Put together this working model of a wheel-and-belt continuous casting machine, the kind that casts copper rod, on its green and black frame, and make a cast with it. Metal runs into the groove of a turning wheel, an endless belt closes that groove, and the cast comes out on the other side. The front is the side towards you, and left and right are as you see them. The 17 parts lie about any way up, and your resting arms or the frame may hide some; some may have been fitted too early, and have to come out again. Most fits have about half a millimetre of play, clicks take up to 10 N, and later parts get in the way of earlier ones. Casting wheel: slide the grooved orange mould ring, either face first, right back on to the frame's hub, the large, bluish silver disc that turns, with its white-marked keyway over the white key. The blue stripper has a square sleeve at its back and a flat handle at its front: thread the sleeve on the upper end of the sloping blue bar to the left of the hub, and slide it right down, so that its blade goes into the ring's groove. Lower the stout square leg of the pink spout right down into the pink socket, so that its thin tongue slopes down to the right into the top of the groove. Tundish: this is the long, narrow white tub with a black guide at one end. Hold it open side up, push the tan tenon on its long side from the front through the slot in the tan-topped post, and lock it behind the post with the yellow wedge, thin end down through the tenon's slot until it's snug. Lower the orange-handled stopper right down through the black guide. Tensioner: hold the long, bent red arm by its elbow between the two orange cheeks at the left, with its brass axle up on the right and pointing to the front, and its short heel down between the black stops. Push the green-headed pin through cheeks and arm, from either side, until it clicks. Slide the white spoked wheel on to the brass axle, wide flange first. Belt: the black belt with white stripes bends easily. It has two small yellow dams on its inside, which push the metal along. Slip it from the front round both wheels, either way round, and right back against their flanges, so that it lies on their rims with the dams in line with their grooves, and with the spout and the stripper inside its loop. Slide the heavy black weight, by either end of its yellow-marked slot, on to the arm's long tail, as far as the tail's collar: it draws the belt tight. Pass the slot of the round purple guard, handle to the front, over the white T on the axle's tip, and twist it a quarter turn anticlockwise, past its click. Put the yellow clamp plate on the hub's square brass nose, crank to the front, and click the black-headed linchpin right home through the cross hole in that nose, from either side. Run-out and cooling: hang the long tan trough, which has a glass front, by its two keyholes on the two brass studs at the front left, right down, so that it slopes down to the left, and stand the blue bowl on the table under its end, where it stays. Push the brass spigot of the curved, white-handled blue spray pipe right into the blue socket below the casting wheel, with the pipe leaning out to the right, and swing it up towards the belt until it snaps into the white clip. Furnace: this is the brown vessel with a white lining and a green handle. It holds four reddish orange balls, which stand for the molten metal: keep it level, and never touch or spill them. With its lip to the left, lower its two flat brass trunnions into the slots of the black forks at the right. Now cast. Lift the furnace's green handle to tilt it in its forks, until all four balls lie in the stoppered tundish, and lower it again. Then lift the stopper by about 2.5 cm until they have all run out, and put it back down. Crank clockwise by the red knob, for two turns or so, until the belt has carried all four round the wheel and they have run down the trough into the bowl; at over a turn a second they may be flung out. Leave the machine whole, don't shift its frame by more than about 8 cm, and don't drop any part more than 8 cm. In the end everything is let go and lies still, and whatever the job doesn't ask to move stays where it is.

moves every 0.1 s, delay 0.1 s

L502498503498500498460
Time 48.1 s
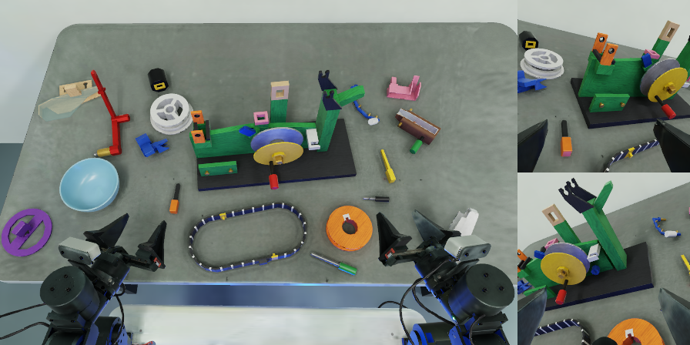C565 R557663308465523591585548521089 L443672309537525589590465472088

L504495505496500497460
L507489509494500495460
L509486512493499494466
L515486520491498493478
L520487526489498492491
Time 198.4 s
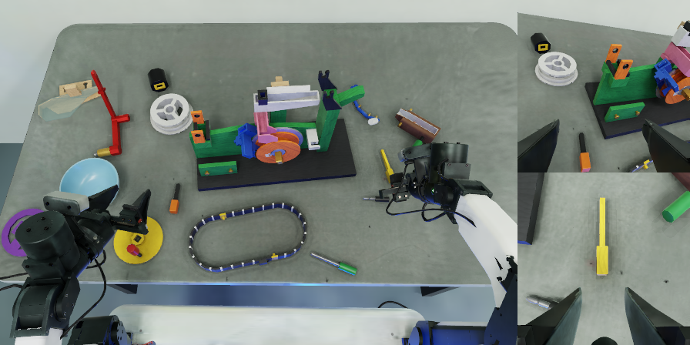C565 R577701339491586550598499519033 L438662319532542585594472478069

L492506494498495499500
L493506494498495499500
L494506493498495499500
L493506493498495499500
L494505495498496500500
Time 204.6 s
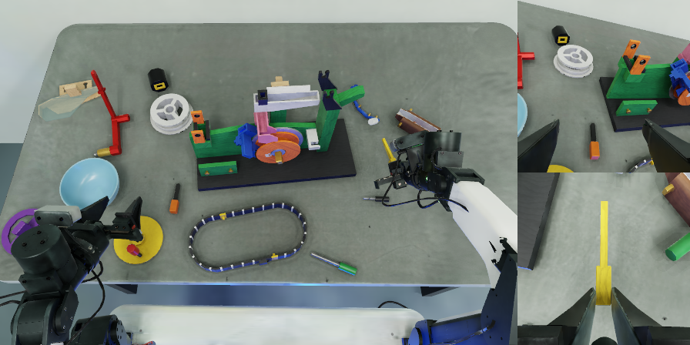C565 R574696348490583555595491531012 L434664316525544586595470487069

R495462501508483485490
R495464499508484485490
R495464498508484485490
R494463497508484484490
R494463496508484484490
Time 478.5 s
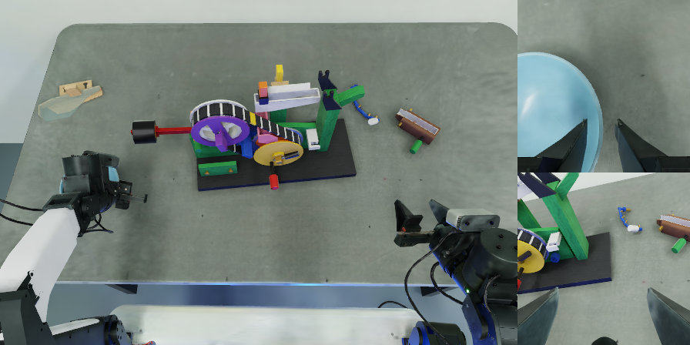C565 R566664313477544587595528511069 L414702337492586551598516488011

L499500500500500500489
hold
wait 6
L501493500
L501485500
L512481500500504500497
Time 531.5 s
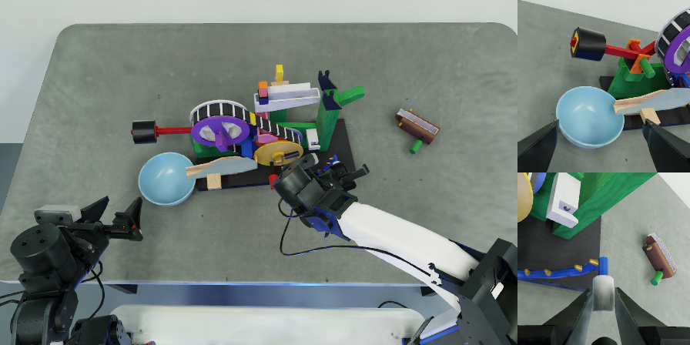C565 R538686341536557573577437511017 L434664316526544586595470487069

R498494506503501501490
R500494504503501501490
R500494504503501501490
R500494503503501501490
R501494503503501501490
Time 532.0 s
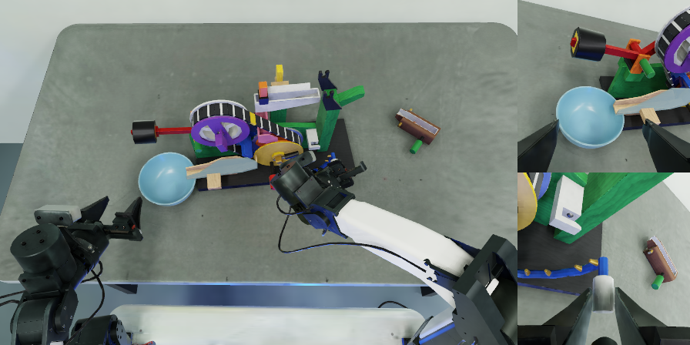C565 R538686342536557574577437511017 L434664316526544586595470487069

R501494503503501501490
R501494503503502501490
R501494502503502501490
R501495502503502501490
R501495502503502501490
R501494502503502501490
R501494502503502501490
R501494502503502501490
R501494502503502501490
R501494502503502501490
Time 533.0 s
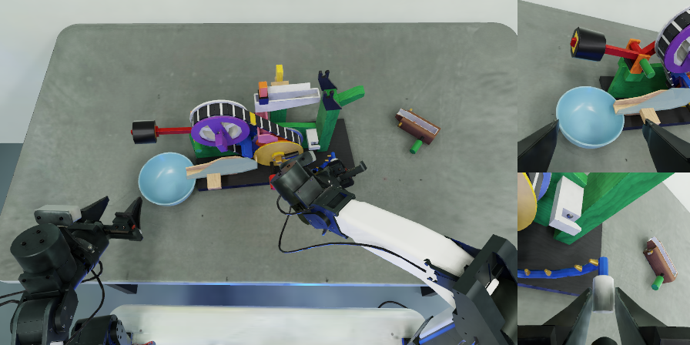C565 R538686343536557574577437510017 L434664316526544586595470487069

R501495502
R500497501
R500498501
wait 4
R499498502502500500490
R498497503503499499490
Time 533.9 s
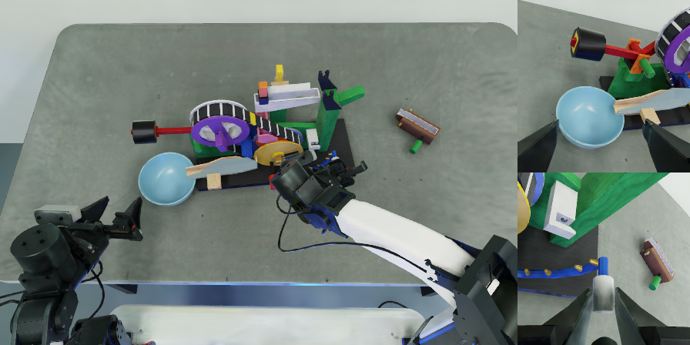C565 R538685343537555575577437508017 L434664316526544586595470487069

R498497504503499499490
R498498504502499498490
R498500502
hold
hold
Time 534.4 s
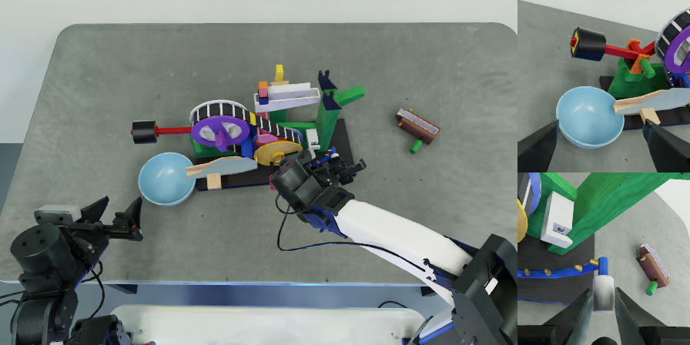C565 R537684344538552577577436506017 L434664316526544586595470487069

hold
hold
hold
R499501501
hold
hold
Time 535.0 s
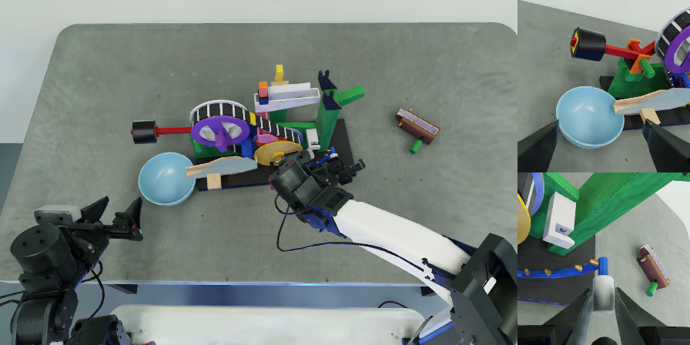C565 R537684345537552577576436507017 L434664316526544586595470487069

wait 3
R500500503
R500500505
R500500507
R499500508
R499500507
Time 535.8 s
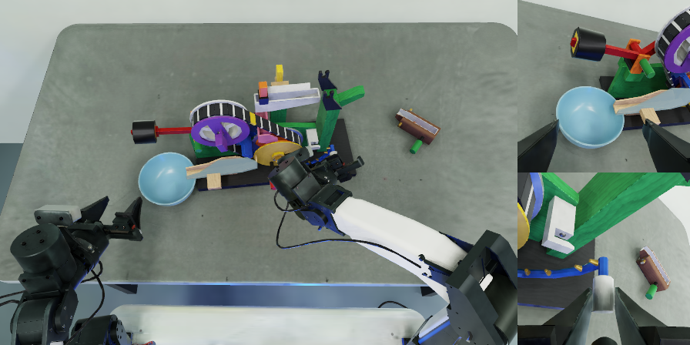C565 R537684347538552577576435507017 L434664316526544586595470487069

R499500507
R499500508
R499500508
R499500507
R499500508
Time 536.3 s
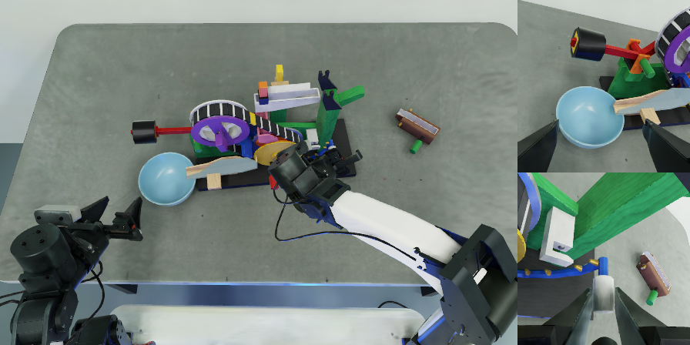C565 R537684350538552577576435507017 L434664316526544586595470487069

R499500508
R500500505
R500500502
hold
hold
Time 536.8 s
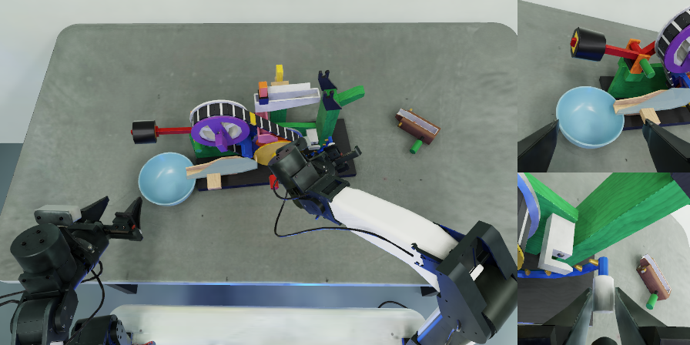C565 R536684351538552577575435507017 L434664316526544586595470487069

hold
hold
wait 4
R498498501500499498490
R495496501501499495490
R494495500501500493490
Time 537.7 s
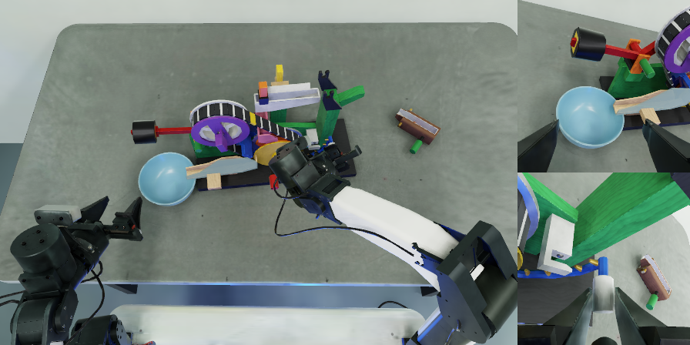C565 R536683351538552577574433508017 L434664316526544586595470487069

R493495499502500493490
R493495499502500493490
R493495499502500493490
R493495500501500493490
R493496500501500493490
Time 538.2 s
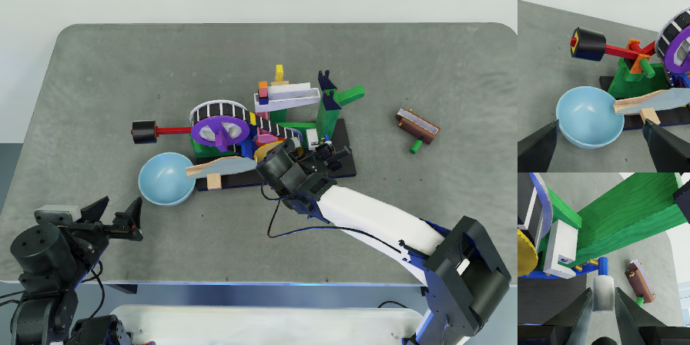C565 R534681351544546577566425507017 L434664316526544586595470487069

R492496499502500492490
R492496499502500492490
R491496499502500493490
R490496499502500493490
R488496499502500493490
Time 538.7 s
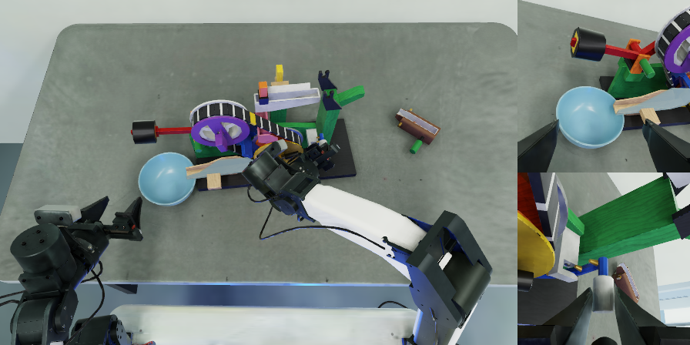C565 R531680351550539578556417506017 L434664316526544586595470487069

R485495499502499494490
R481495498503498495490
R478494498503497495490
R474493498504496496490
R471493497504496498490
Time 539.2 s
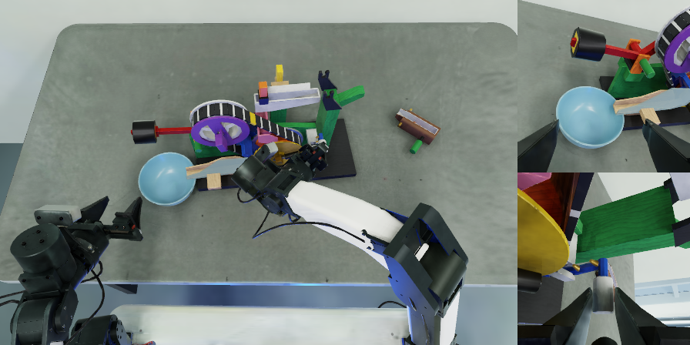C565 R531680351557530576541409505016 L434664316526544586595470487069

R468492496505495500490
R465491496506495501490
R466491496506494504490
R471493497506495507490
R488498498502498504490
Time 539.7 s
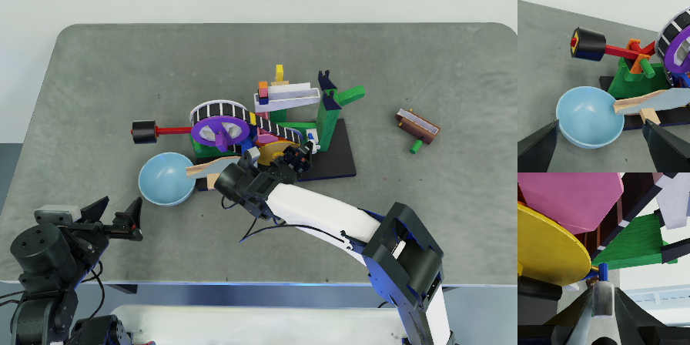C565 R521676351554523581539408500000 L434664316526544586595470487069

R498502497
R500503496497499498500
R500500500500500500500
hold
hold
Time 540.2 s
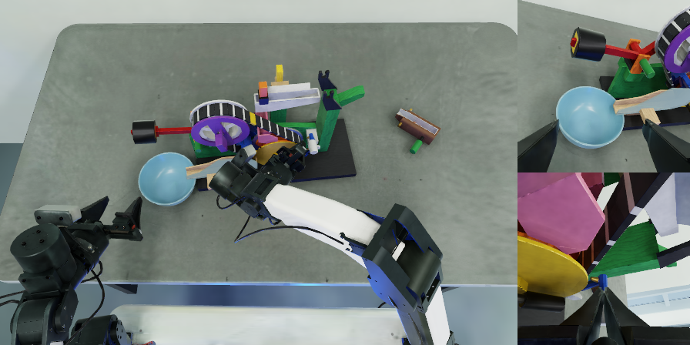C565 R520676352554523581542409498000 L434664316526544586595470487069

R500501497
R500501497
R500501497
R495499491
R491497484
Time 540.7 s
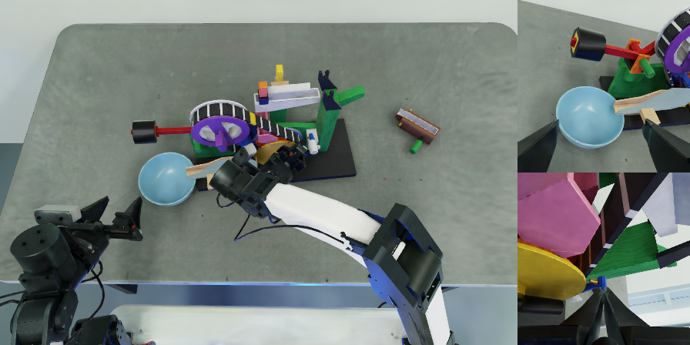C565 R520676351554524581543410498000 L434664316526544586595470487069

R495494476499501500535
R503492472499504503535
R520490475500508507526
R532491478500511510507
R528493485500509508500
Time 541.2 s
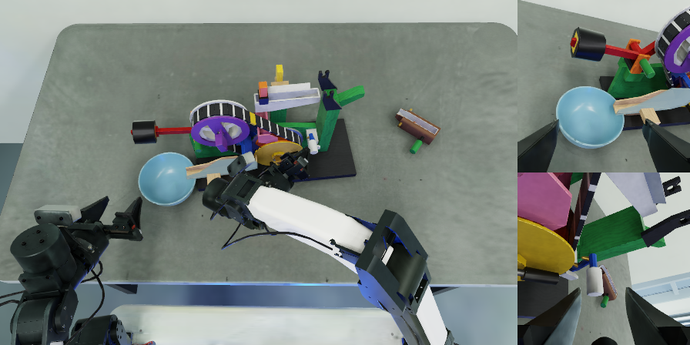C565 R522672342557528577551414493035 L434664316526544586595470487069

R530494488501510508500
R534497487501511509500
R530497488500510507500
R531501492499510508500
R535508495498511509500
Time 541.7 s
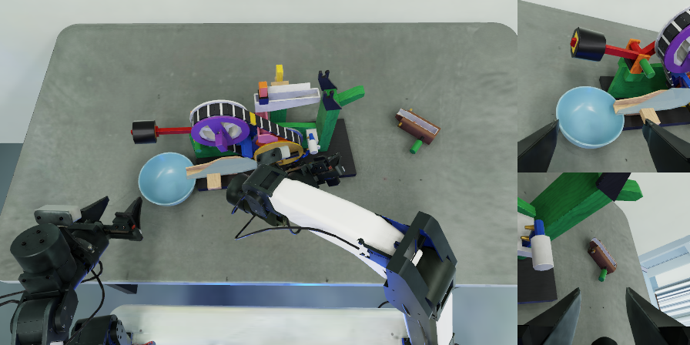C565 R535670338564535568561423481035 L434664316526544586595470487069

R531508497498510508500
R528511500498508508500
R530515501497508509500
R531515503497508509500
R530515504498506510500
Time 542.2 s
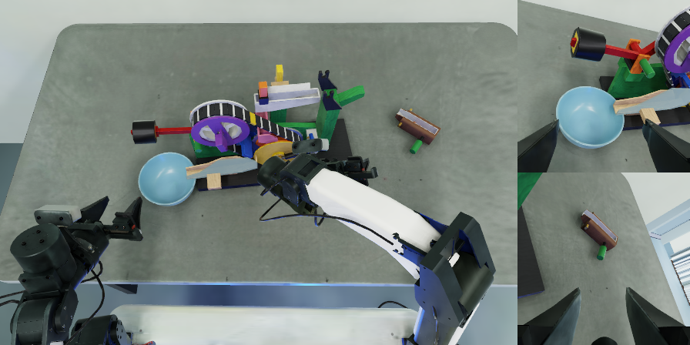C565 R551675340568546557570435470035 L434664316526544586595470487069

R531517504499506511500
R530515504499505511500
R529515505500505511500
R530515507502504512500
R527514507502504511500
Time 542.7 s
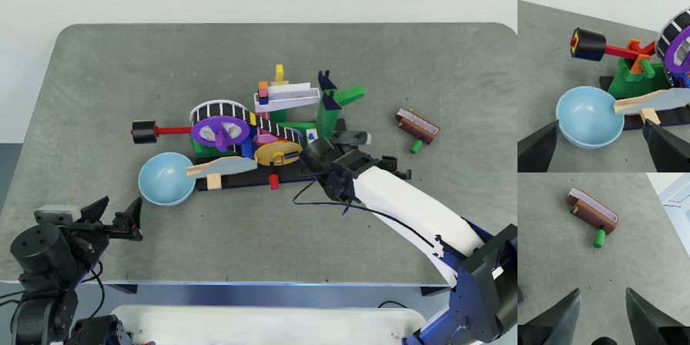C565 R566682342564558551577450459035 L434664316526544586595470487069

R522515513502504510500
R520519519502505510500
R520521521503506510500
R519521521503505509500
R518521520502505508500
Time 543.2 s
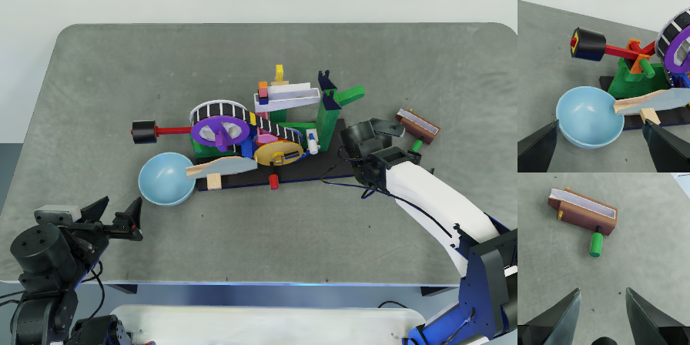C565 R577689351559564549578467447035 L434664316526544586595470487069

R517519519502504507500
R511513512501502505500
R508510510501501504500
R508510509500501503500
R509510508500501503500
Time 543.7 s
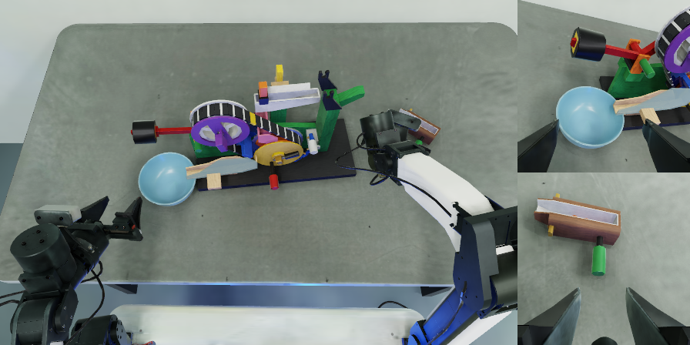C565 R584696358557567547577477441035 L434664316526544586595470487069

R507508506
R505507505500500501500
R502505502
R501505501
R502506501
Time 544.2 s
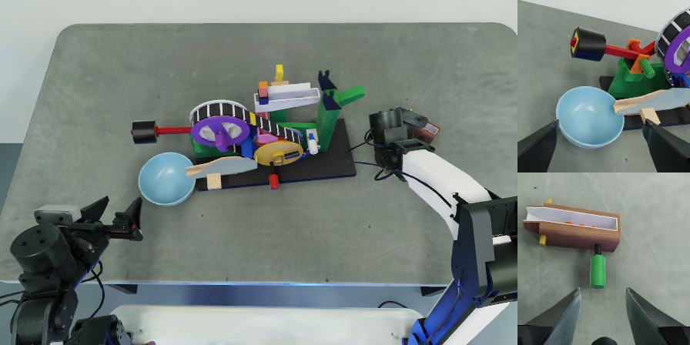C565 R587698361557567548576480438035 L434664316526544586595470487069

R503508502
R503508502497498500500
R501507501497498500500
R500504499
R499502498
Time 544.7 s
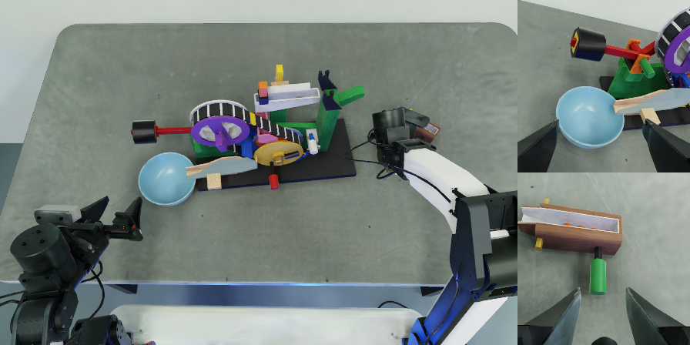C565 R589700362556568548576480439035 L434664316526544586595470487069

R499502498
R498502498
R498502497
R498502497
R498503497
R498503497
R498502497
R498502497
R498503497
R498503497
R498502497
R498502497
R498503497
R498503497
R498502497
R498502497
R498503497
R498503497
R498502497
R498503497
R498503497
R498503497
R498502497
R503508501
R507513506
R506511505
R505508505
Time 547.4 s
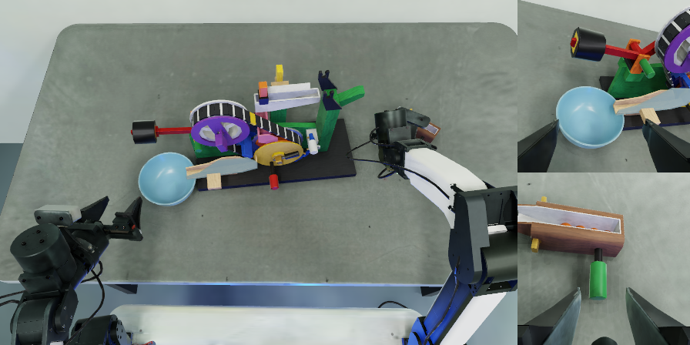C565 R591703363556568547576479439035 L434664316526544586595470487069

R505507506
R507509505
R505509504
R503506504
R502506503
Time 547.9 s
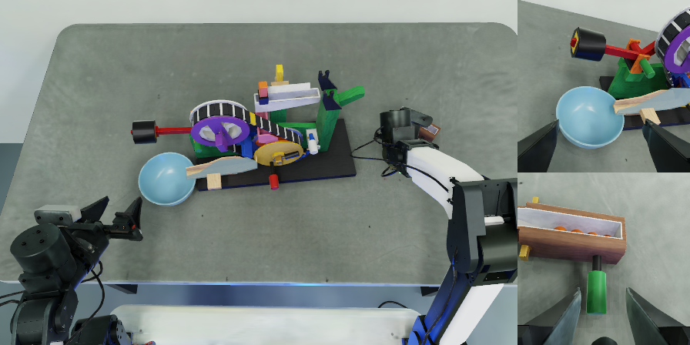C565 R594706366556568547577479439035 L434664316526544586595470487069

R503506503
R503507503
R503506503
R501503502499499499465
R500502500499499499465
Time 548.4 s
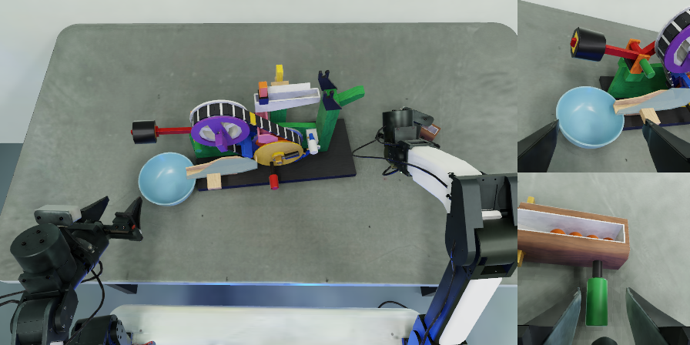C565 R595708367556568547577479439021 L434664316526544586595470487069

R499501499499500500479
R499501499499500500484
R499501499498500499484
R499501499499500499484
R499502498
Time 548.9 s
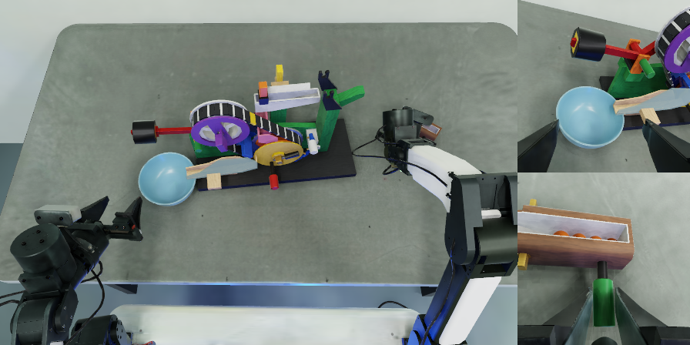C565 R595708368556568547577479439017 L434664316526544586595470487069

R499502498
R499501498
R499501498
R499501498
R499502498
R499502498
R500501498
R500501498
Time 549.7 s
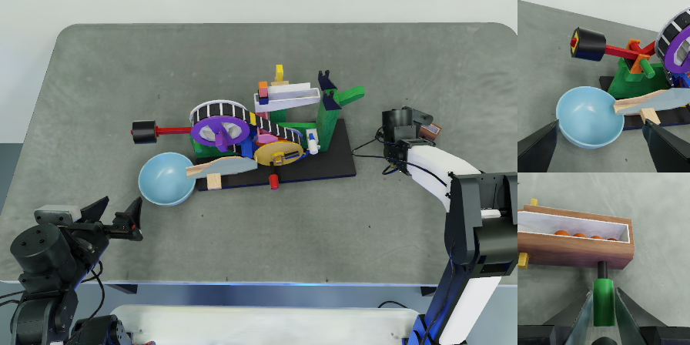C565 R595708368557568547577478439017 L434664316526544586595470487069

R500501498
R500502498
R500502498
R500501498
R500501498
R500501498
R500501498
R500501498
R500501498
R500501498
R500501498
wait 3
R500493499
R500485499
R500479501
R500476505
R499481506503499501490
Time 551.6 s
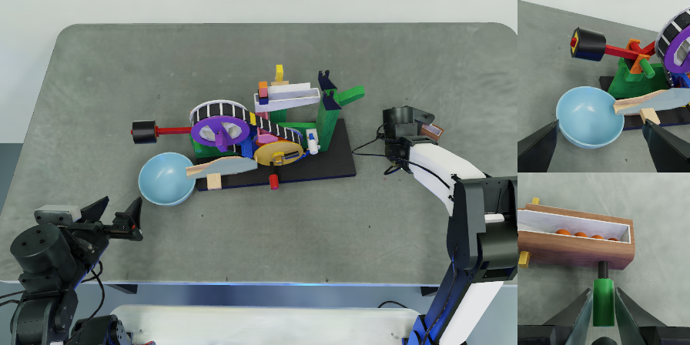C565 R595704366557569544576476440017 L434664316526544586595470487069

R499489506
R499493506
R499494507503500501490
R499493507504500501490
R499494507504500501490
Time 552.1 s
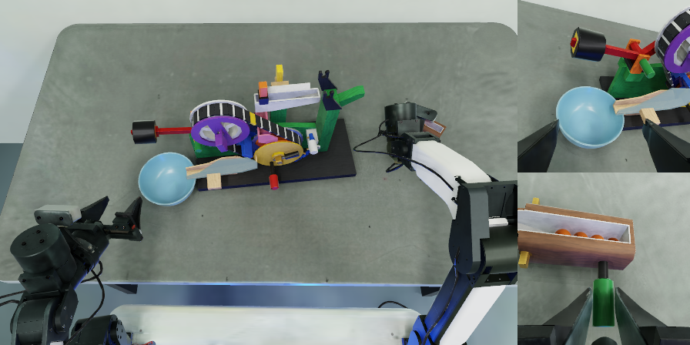C565 R595703365557570544577475441017 L434664316526544586595470487069

R499494507504500501490
R499494507504500501490
R499494507504500501490
R499494507504500501490
R499495506503500501490
R500496504
R500497503
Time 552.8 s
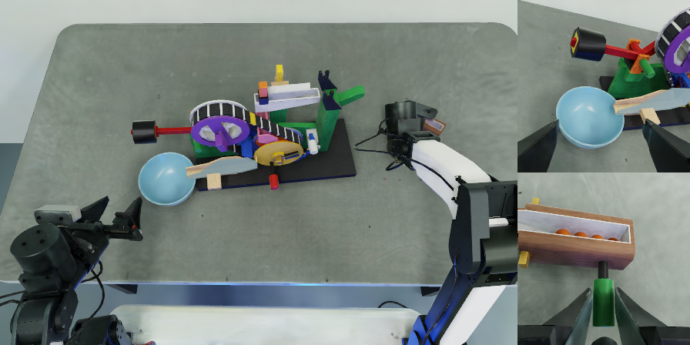C565 R595702367556569546577477440017 L434664316526544586595470487069

R500498502
R500498502
R501499501
hold
R498492504501499500490
R495484507501497501490
R490472510500494501490
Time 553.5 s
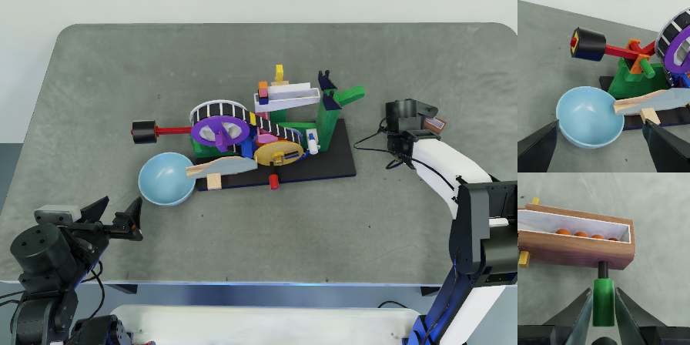C565 R595699368556569547577478441017 L434664316526544586595470487069

R486464511499492501490
R482455510499490501490
R481450508498488501490
R479446503498487501490
R478446500498486501490
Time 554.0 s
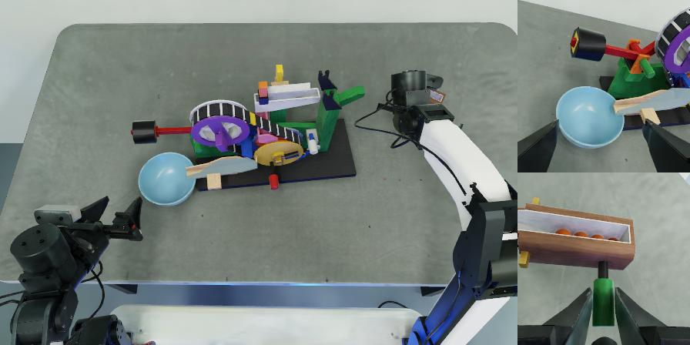C565 R587677374547569555586480453017 L434664316526544586595470487069

R471449495498485500490
R466452493498484500490
R457459489498482500490
R452465487498481500490
R455474487499483500490
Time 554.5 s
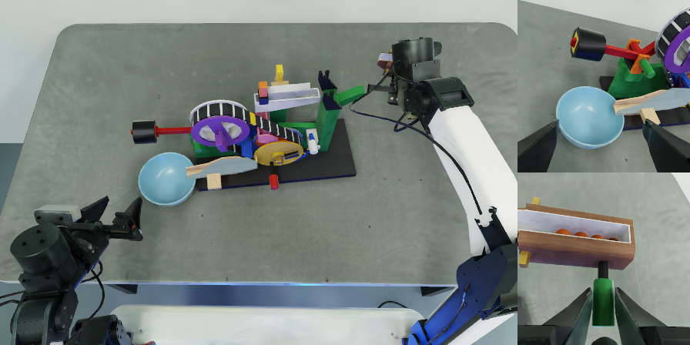C565 R570655371531570565595480475017 L434664316526544586595470487069

R462479488499485500490
R466481489500487500490
R477487492500491500490
R478489491500491500490
R479489490500491500490
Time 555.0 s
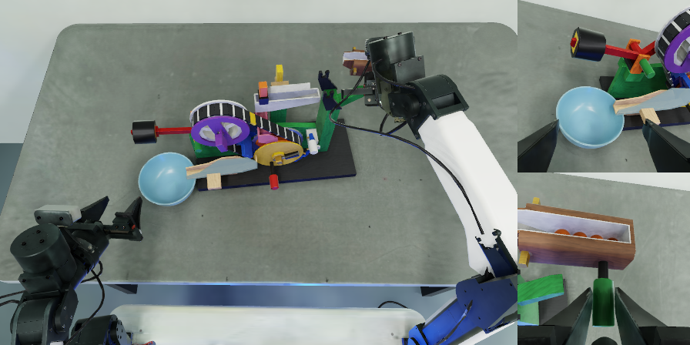C565 R557647366520570569598480492017 L434664316526544586595470487069

R475487490501490500490
R482489493501493500490
R482489492501493500490
R480487489501492500490
R483491491501493501490
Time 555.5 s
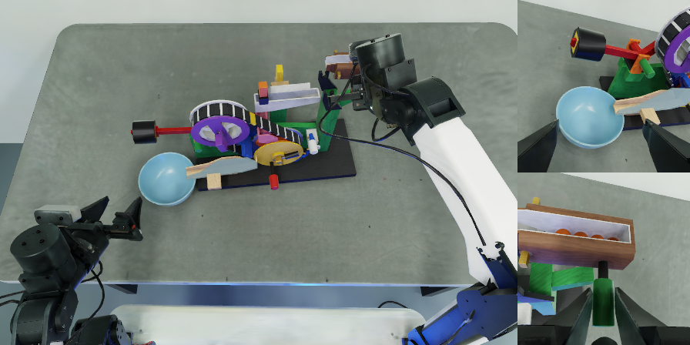C565 R547643362512569571598479504017 L434664316526544586595470487069

R489498495501495501490
R494503498500497501490
R495502499
R496498500
R497497501
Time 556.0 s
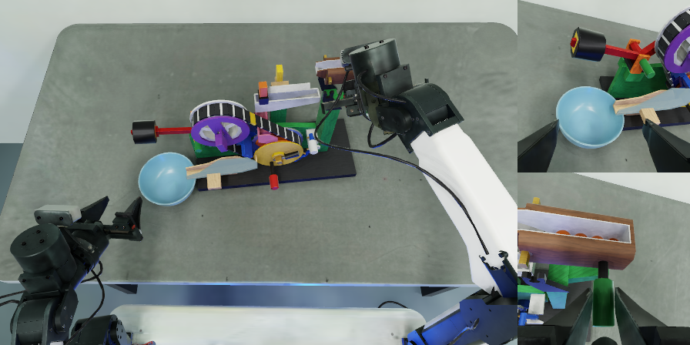C565 R545643360509570571598479508017 L434664316526544586595470487069

R497498501
R497498501
R497498501
R497498501
R497498501
R498498500
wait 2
